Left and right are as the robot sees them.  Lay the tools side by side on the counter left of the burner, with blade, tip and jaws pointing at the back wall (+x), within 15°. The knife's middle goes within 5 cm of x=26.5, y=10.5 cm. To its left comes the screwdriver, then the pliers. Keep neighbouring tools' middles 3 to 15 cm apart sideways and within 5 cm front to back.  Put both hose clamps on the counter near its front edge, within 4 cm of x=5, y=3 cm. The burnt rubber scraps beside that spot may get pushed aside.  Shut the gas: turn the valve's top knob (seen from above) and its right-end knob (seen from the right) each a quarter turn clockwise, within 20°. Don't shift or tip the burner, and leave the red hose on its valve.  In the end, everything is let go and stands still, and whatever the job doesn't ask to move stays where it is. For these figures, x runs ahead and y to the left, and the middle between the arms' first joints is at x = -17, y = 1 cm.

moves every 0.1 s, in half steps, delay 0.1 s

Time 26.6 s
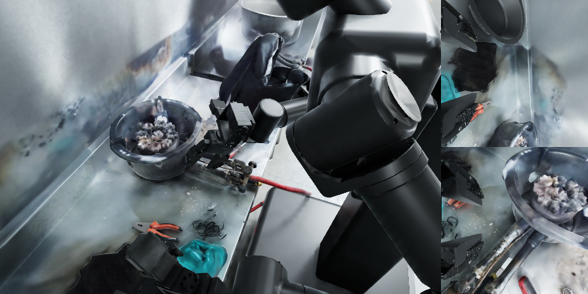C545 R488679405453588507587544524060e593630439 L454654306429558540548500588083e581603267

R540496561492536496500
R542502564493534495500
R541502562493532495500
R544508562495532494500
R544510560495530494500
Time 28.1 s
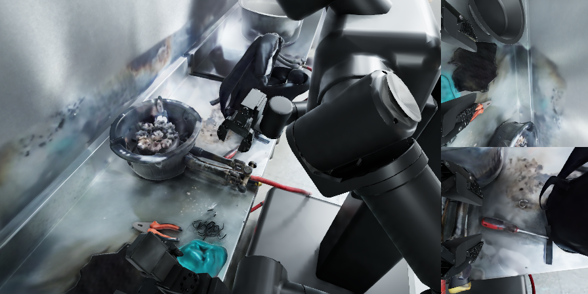C545 R515692439482596521584526453060e608629432 L454654306429558540548500588083e581603267

R510516518499516496500
R506510511500510497500e489502512
R503510510499512498500e485502513
R502512506497514497500
R503516503496514495500
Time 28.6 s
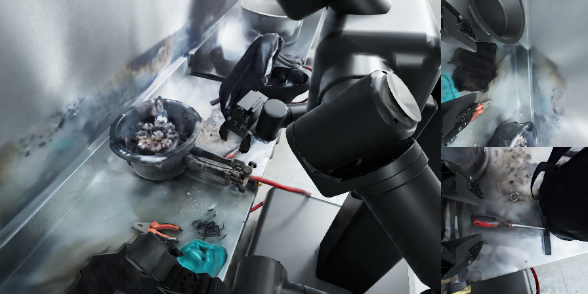C545 R517695442487597521578523443060e605630431 L454654306429558540548500588083e581603267

R501514507497516497500
R502510509499514496500
R502504506500506497500e488502510
R499502506e496500517
hold
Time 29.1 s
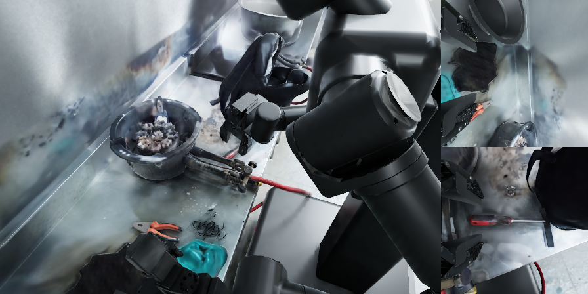C545 R517697443491597521574521436060e601631429 L454654306429558540548500588083e581603267

hold
hold
hold
R498514501
R496528501
R495540504
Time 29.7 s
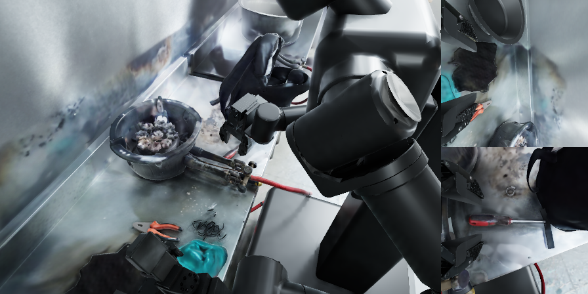C545 R516700443491597521574521436060e601631430 L454654306429558540548500588083e581603267

R495546507
R498540510e488500523
R499530508e487498529
R498512510503498500460
R497504500500498500460
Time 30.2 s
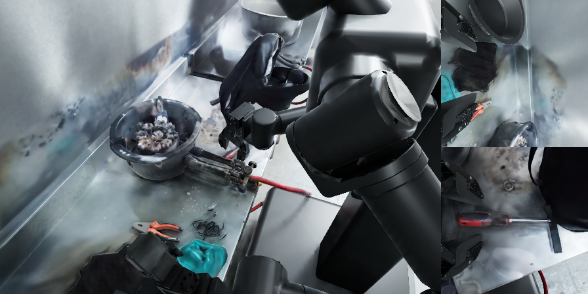C545 R515708444491597521574521436055e598631432 L454654306429558540548500588083e581603267

R498500501500500500460
R498500501500500500464
R500500503500500500468
R500500503500500500468
R500500500500500500468
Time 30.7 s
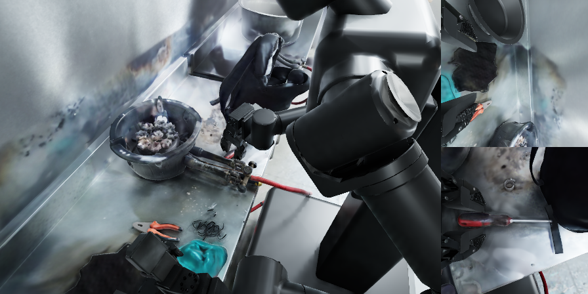C545 R515708444491597521574521436034e598631433 L454654306429558540548500588083e581603267

R500490500
R500478500
R498450501
R497430500e500494531
R494452499e498496525
R492482499
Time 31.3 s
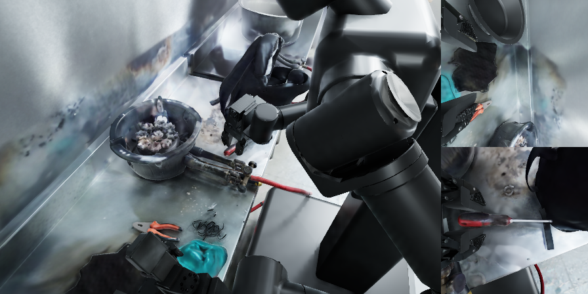C545 R516698445491597521574521436034e599630435 L454654306429558540548500588083e581603267

R499498496
hold
hold
R504486499
R508474501501498502490
R518456488499490506490e556496423
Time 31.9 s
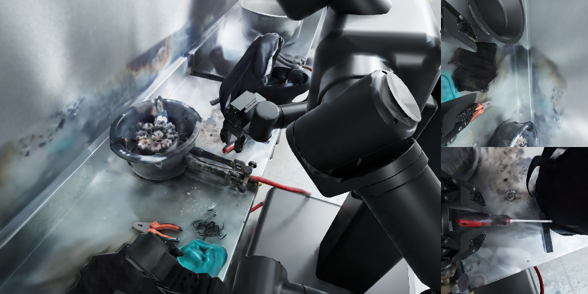C545 R516694443489597522576522439034e603630431 L454654306429558540548500588083e581603267

R522436479500484510490
R508438462501476514490
R496448449503468516490
R492462440504464515490
R488470432504464515490
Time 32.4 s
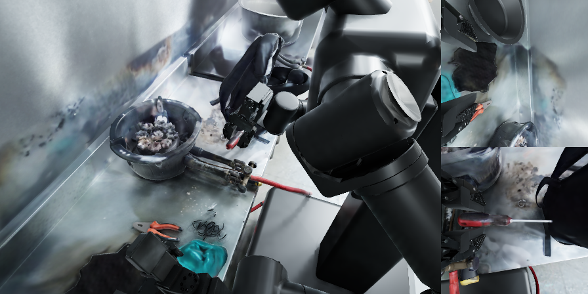C545 R516681433472594520585534460034e614627426 L454654306429558540548500588083e581603267

R485478429505464512490
R485482429505464509490
R484484430505464506490
R484486430505464506490
R482488432504466505490
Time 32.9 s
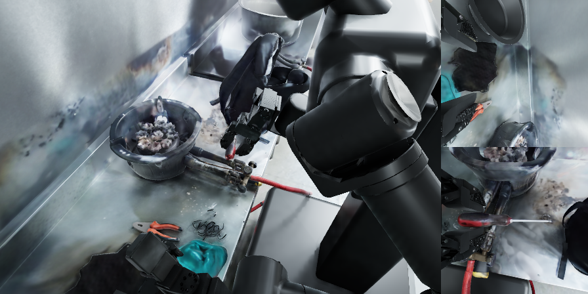C545 R512677417461591514590541486034e617626430 L454654306429558540548500588083e581603267

R482492432501468502490
R482494432502468499490
R487498431500468497490
R485504429499468493490
R482506432498468491490
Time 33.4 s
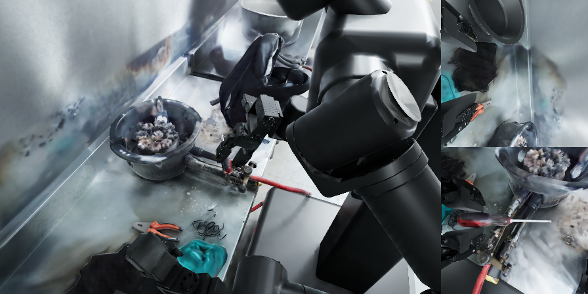C545 R509676400461592503591539513034e611628432 L454654306429558540548500588083e581603267

R477508434498468491490
R476512437500468490490e442516493
R472516438500466490490
R467520441500464490490
R461526452501464492490
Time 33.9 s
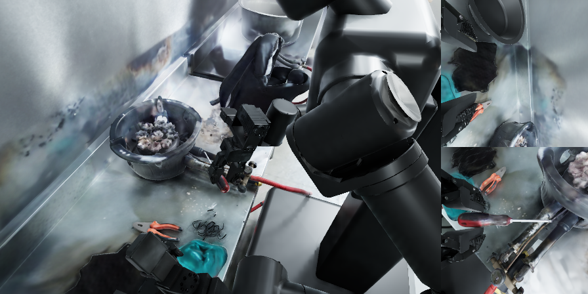C545 R503680383471595490587531539034e595631432 L454654306429558540548500588083e581603267

R454530457502464493490
R449534467503464497490e403494531
R446536472504462499490e400486539
R444540486506462501490
R442538486504464502490
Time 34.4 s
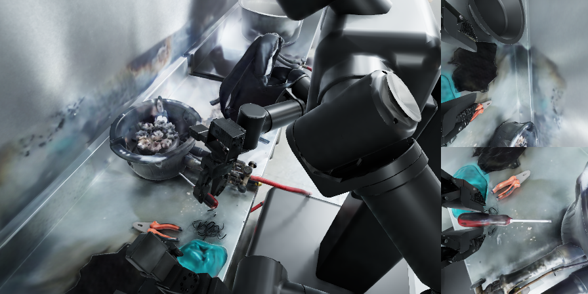C545 R490689374479596482568528568034e571628437 L454654306429558540548500588083e581603267

R443540490505466503490
R441540492505466503490e406464518
R444544495507466502490e403458515
R444540505508470504490
R467528504504482502490
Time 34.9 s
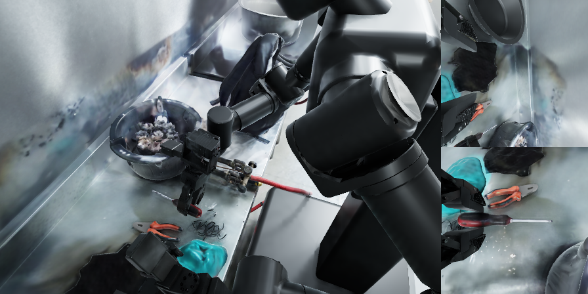C545 R477698371481596480546527584034e554622439 L454654306429558540548500588083e581603267

R475524505504486502490
R476524499504484502490
R473520499504486502490e455472493
R478518502503490500490e461474496
R487514506503492500490
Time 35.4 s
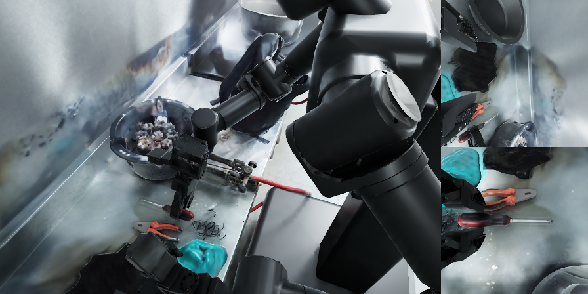C545 R471703371482596480536525590034e544617436 L454654306429558540548500588083e581603267

R493512504503494500490
R493512501
R492512499500496500490
R492514499500494500490
R491514502
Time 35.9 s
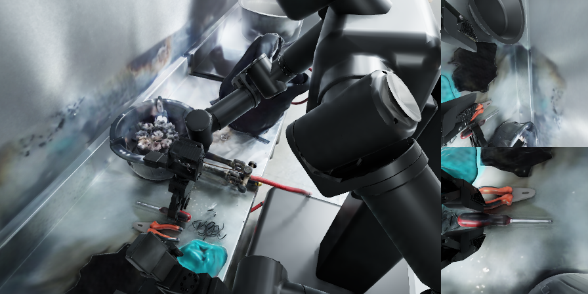C545 R469707371482596480532525591034e539614435 L454654306429558540548500588083e581603267

R496508501501496502490
R500504500501498502515e487488506
R502502499500498500515e488488507
R497500503503498500513
R498500501500500500507
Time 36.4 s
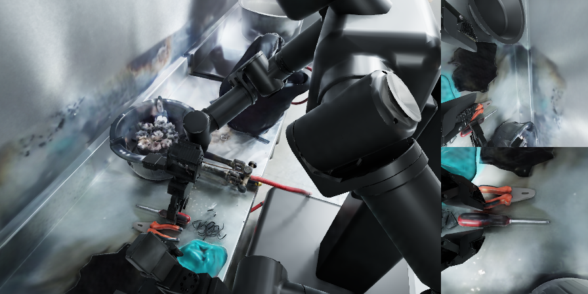C545 R468707371482596480531524592046e537612435 L454654306429558540548500588083e581603267

hold
hold
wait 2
R503492503
R504484505
R506464508
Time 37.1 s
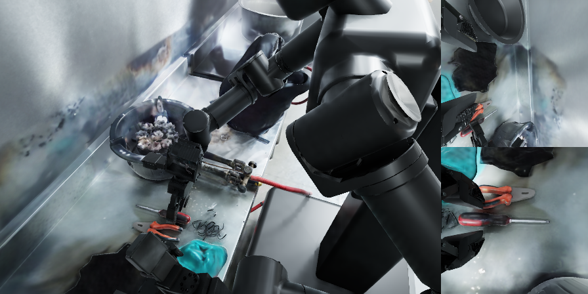C545 R469706372482596480530524592047e538613437 L454654306429558540548500588083e581603267

R508448506
R513452525504504499500
R519464542509508498500
R525474552510512500500
R526474554510512500500
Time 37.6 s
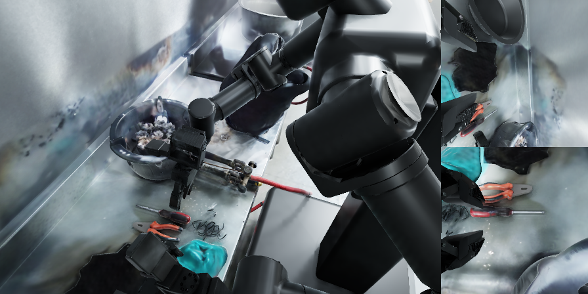C545 R474696382483598489537517592047e544613447 L454654306429558540548500588083e581603267

R529472554510512500500
R526472554510512502500
R526474554510512502500e528494547
R527474555510512502500e525490546
R526476556508512504500
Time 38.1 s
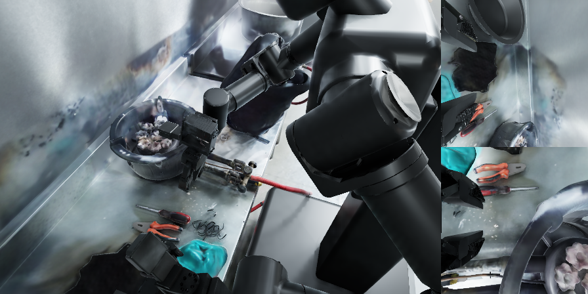C545 R481690398481598500547509588047e553614457 L454654306429558540548500588083e581603267

R527478555507512505500
R530480558505514506500
R527478558505514509500
R528482560503514510500
R529484557502516509500
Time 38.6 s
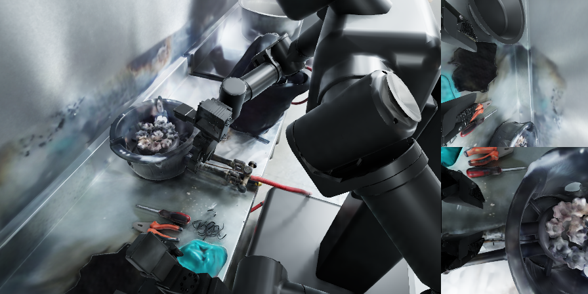C545 R488686413475597508557508582047e564611468 L454654306429558540548500588083e581603267

R528490560502516509500e550480545
R528490560500516510500e550478542
R531496563500516510500
R531500560500516510500
R530504561502516509500
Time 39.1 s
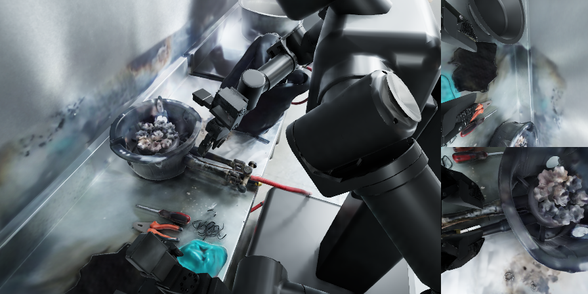C545 R495685429468594513567513573047e577607477 L454654306429558540548500588083e581603267

R528508560504516507500
R528514560504514505500
R528516560505514503500
R527520564510514502500
R526522559508512501500
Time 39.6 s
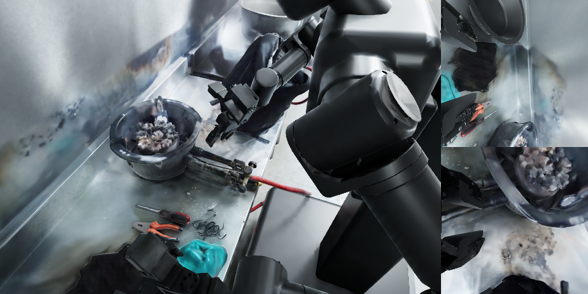C545 R502689445467592522575512565047e586603481 L454654306429558540548500588083e581603267

R527528561509512498500
R527528564512512498500
R516518538507506499500
R517518530506504498500
R515520534507506499500
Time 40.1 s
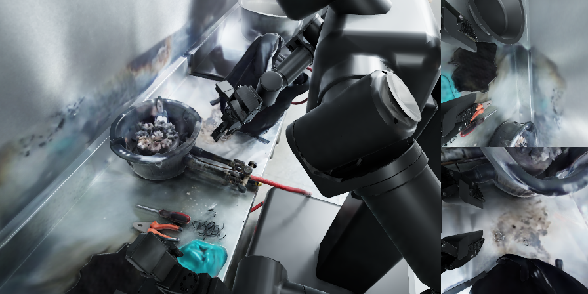C545 R506693455469590529579507561047e590602482 L454654306429558540548500588083e581603267

R518522537509506498500
R512514524506504498500
R508510519
R508510519504504499500
R509512521506504498500
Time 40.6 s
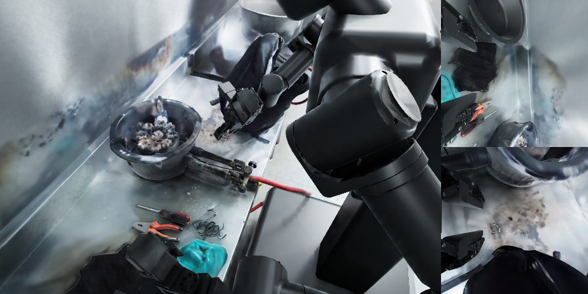C545 R509697461471589535581504558047e591602482 L454654306429558540548500588083e581603267

R509510514
R507508512
R506508513503502497500
R507510515
R506508511503502500500
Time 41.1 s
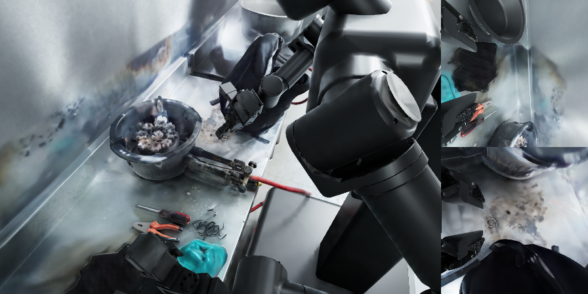C545 R510699465473589538582501557047e591602482 L454654306429558540548500588083e581603267

R502504506
R501502502
hold
hold
R498514507
R496526511
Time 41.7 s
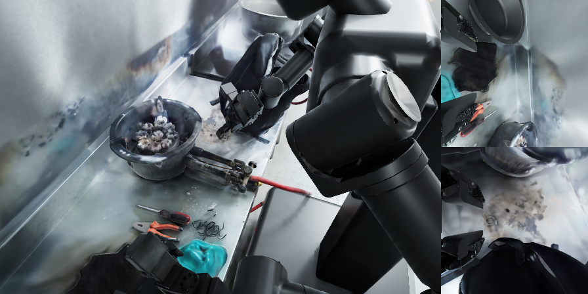C545 R510701466473588538583501556047e591603481 L454654306429558540548500588083e581603267

R494538518
R492544519
R493538516
R493528514
R495514507502500499460
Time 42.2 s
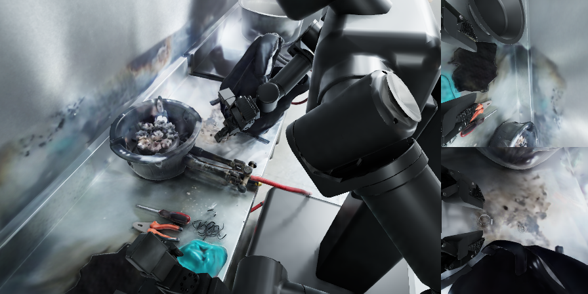C545 R508709469473588538583501556047e589605480 L454654306429558540548500588083e581603267

R498504504502500499460
R497500500500500500460
R498500501500500500478
R500500500500500500478
R500500500500500500478
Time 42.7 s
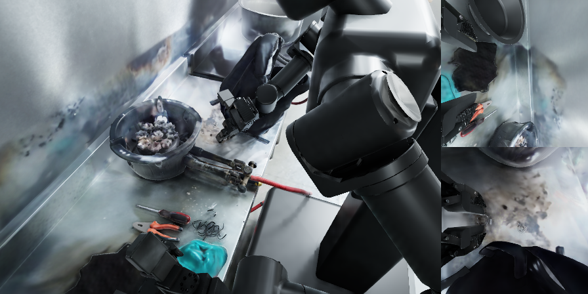C545 R508709470473588539583500556023e589605480 L454654306429558540548500588083e581603267

R500488500
R500478500
R497450500
R497430500
R492450499
R495482497
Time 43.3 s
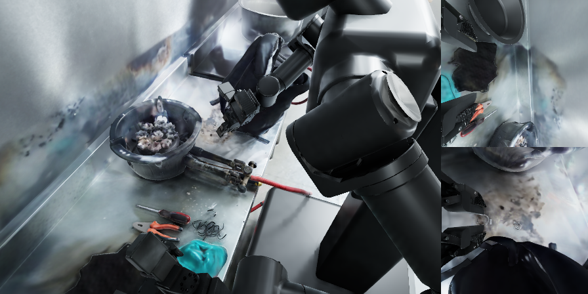C545 R508699470473588539583500556023e590602482 L454654306429558540548500588083e581603267

hold
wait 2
R500490487
R499480477
R495460453496498501490
R492446434
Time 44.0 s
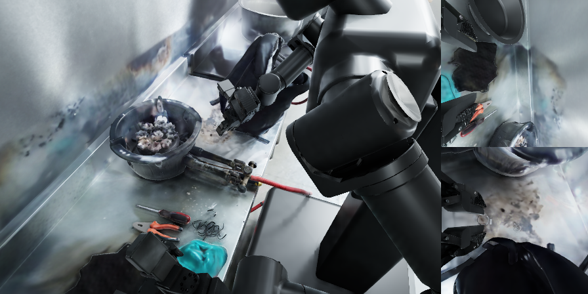C545 R509694464474589538583500556023e590602483 L454654306429558540548500588083e581603267

R487440428493498504490
R487444428490496503490
R489450434488496502490
R488456435487496503490
R486464436485496504490
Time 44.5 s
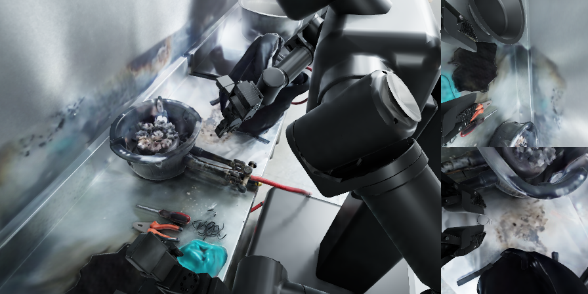C545 R507683448472591530581505558023e588603482 L454654306429558540548500588083e581603267

R488468435484496503490
R488474432483496501490
R485480432483496501490
R485488432484498500490
R487494431487498500490
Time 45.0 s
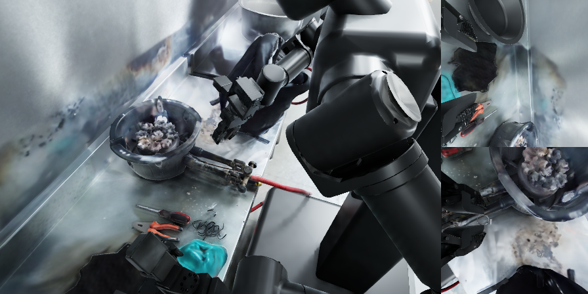C545 R505678431471595516579514560023e585606479 L454654306429558540548500588083e581603267

R485500429489498499490
R488508432489498496490
R489512434489498496490
R491516435492498496490
R492520434492498496490
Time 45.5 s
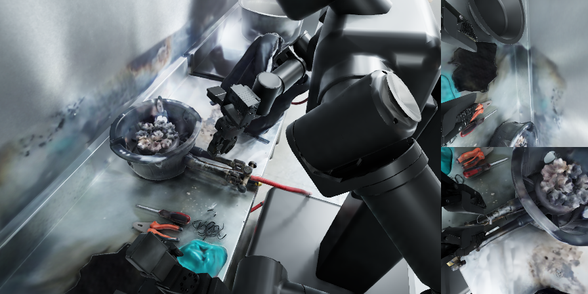C545 R502679413473596505578518560023e578614470 L454654306429558540548500588083e581603267

R492522434495498497490
R493526438
R495528434497498497490
R500534438500498497490e466518458
R503540441503496497490e466518456
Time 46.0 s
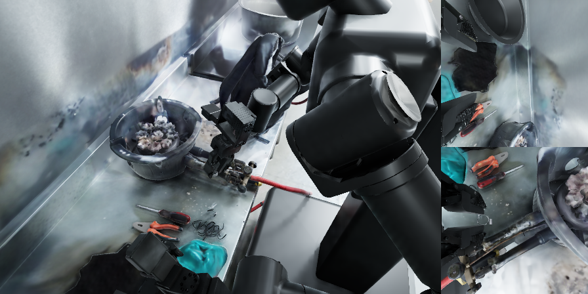C545 R500686394475597502577518561023e571621457 L454654306429558540548500588083e581603267

R508544447511494501490
R510548453517494502490
R527558460523492502490
R530560473527492504490
R527544486518494500490
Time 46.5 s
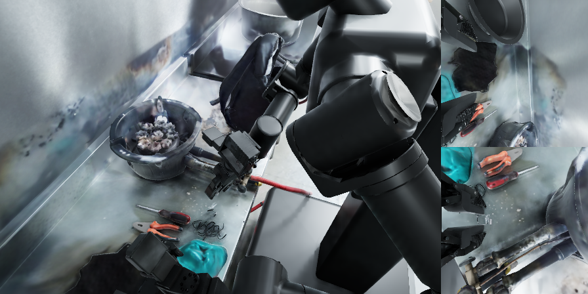C545 R502697385471594515573511568023e567625446 L454654306429558540548500588083e581603267

R522536492517494502490
R515532503518494506490
R523534497515494503490
R517528499514496501490
R512518498510496502490
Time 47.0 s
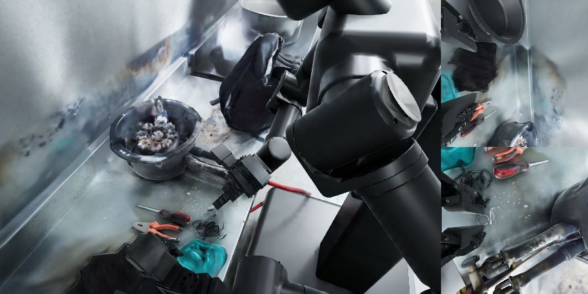C545 R506704384467591526569504572023e568628439 L454654306429558540548500588083e581603267

R510516500506496501490
R505516503506496501490
R507516502506496501490
R507516499504496502490
R507516499504496502490
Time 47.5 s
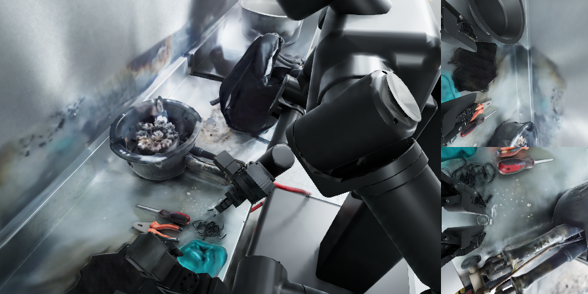C545 R508708384465589530567501575023e570629437 L454654306429558540548500588083e581603267

R506514501
R503508500503498500515e516506492
R500502500501498502515e519506492
R502502499500500500513
R500500500500500500506
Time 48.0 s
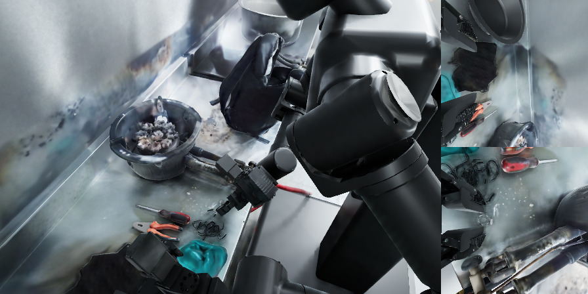C545 R508709384464588531565500576036e572630435 L454654306429558540548500588083e581603267

hold
hold
hold
R503492497
R506484495
R513468487
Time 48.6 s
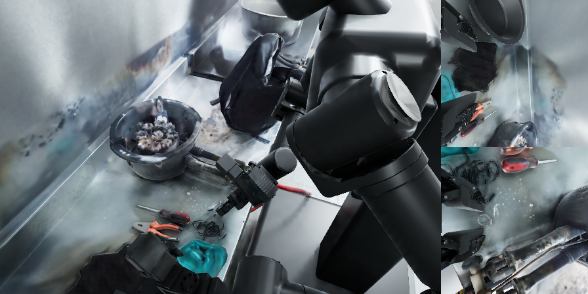C545 R508707383463588531565500576036e577630435 L454654306429558540548500588083e581603267

R522454482
R525452490495490494500
R513448500495476494500
R487442529498466501500
R483440532497464503500
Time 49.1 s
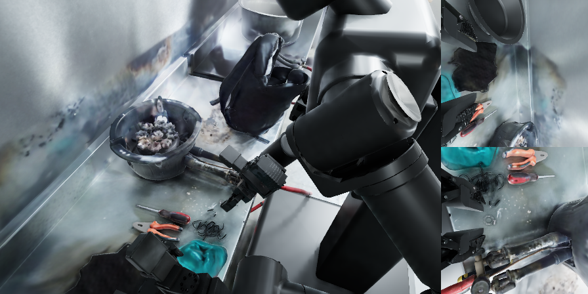C545 R512694384460589522548500588036e587630439 L454654306429558540548500588083e581603267

R474444550499466506500e503480576
R472448551499466506500e506476570
R480464561498468501500
R478470567500470503500
R479474572503474503500
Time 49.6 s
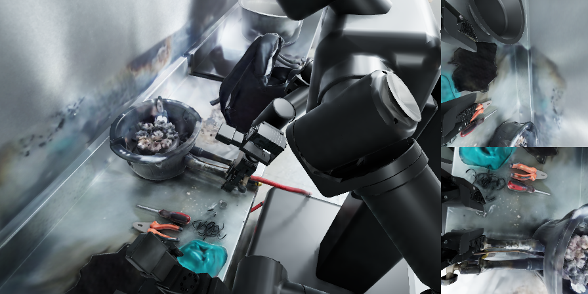C545 R508686396455589509523502597036e587623457 L454654306429558540548500588083e581603267

R482480569503474500500
R485486570503476500500
R484490575504476499500e502454556
R487494573505478496500e501456548
R486496574503480497500
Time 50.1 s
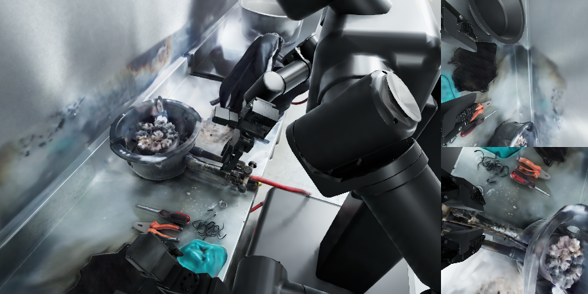C545 R505684414456590499498500600036e586610475 L454654306429558540548500588083e581603267

R488500577505480496500
R491502577506480495500
R489504574505480496505
R488506577506482495505
R491506577508484494505
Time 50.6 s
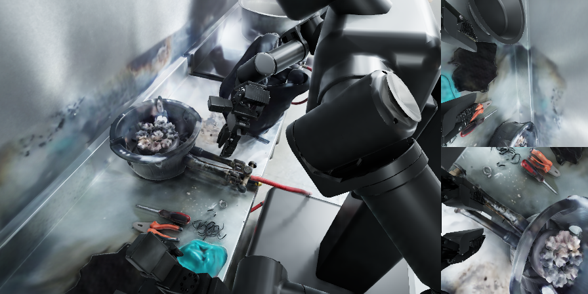C545 R504685430461592494481498598039e585600483 L454654306429558540548500588083e581603267

R490506576506482495500
R491508577508482494500
R494510575506484492500
R495512572505484491500
R496514576508484491500e491486508
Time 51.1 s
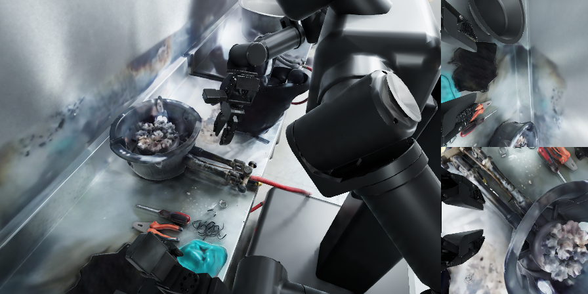C545 R502688449469595492463495593042e582593488 L454654306429558540548500588083e581603267

R496514573508486491500e488490505
R496512571507486489500
R495512572508486488500
R497514572507486486500
R496516571507486486500
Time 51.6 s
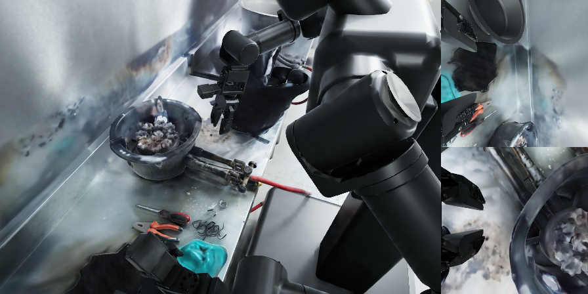C545 R501691465478597494452495587042e578589489 L454654306429558540548500588083e581603267

R496516571507486486500
R495516569505486488500
R495518569505486488500
R497512544504494492500
R498510535504494492500
